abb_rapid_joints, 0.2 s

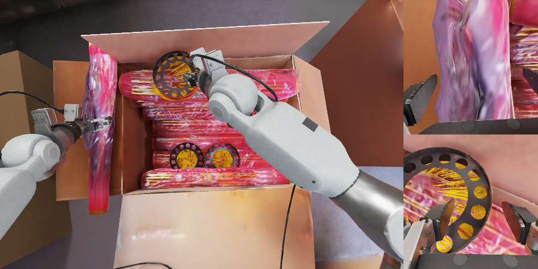R joints 36 74 -73 65 122 -37 27, 749 57 889, 58 28 -76, 43 -90 -1, 63. L joints 106 58 -28 -88 -149 16 3, 606 423 811, 46 2 -89, 3 -100 -1, 100. Camera 444 8 1506, 14 5 -99, 0 -100 -5
T_ROB_R: MoveAbsJ [36.0,73.8,-72.9,64.8,121.9,-37.0,27.4], vmax, fine, tool0;
T_ROB_R: g_MoveTo 62.5;
T_ROB_L: MoveAbsJ [105.9,58.5,-27.5,-88.2,-148.6,15.7,2.8], vmax, fine, tool0;
T_ROB_L: g_MoveTo 100.4;

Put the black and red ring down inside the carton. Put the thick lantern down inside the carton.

T_ROB_R: MoveAbsJ [34.0,76.6,-74.0,59.6,119.8,-36.5,24.6], vmax, fine, tool0;
T_ROB_R: g_MoveTo 62.2;
T_ROB_L: MoveAbsJ [111.4,58.4,-29.8,-84.4,-148.7,14.4,2.9], vmax, fine, tool0;
